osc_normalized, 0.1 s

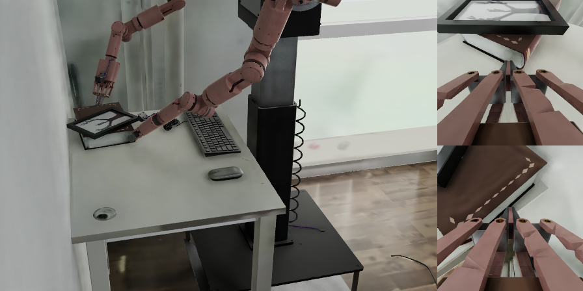R 588 -364 33, 35 46 -82, 79 -61 0, 0. L 487 -64 29, 49 -61 -62, -78 -63 1, 0. Base. Head 0 52. Camera 612 1663 867, -22 -86 -45, -97 24 0

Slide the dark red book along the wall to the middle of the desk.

[0.002, 0.027, 0.004, -0.001, -0.001, -0.005, 1.00, -0.022, -0.026, -0.013, -0.003, 0.011, -0.001, 1.00, 0.000, 0.000, 0.000, 0.000, 0.000]
